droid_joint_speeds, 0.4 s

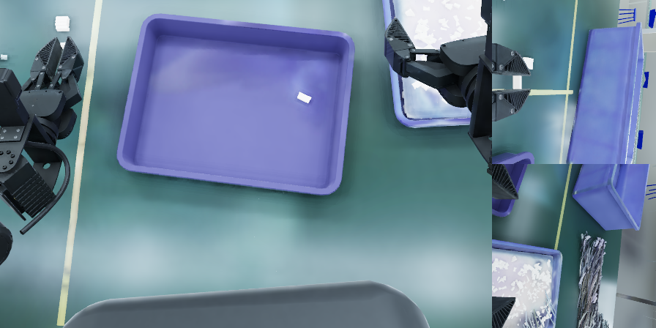R joints 0 -18 -8 -143 -48 82 -24, 480 -215 215, 81 14 -58, 17 -98 1, 108. L joints -54 61 -114 -96 77 -42 39, 505 312 67, 93 -1 -36, 2 -100 9, 19. Camera 138 -17 853, 23 6 -97, 2 -100 -5

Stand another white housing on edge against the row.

[0.00, 0.00, 0.00, 0.00, 0.00, 0.00, 0.00, 0.00, 0.34, -0.39, 0.06, 0.87, -0.03, -0.46, -0.19, 1.00]
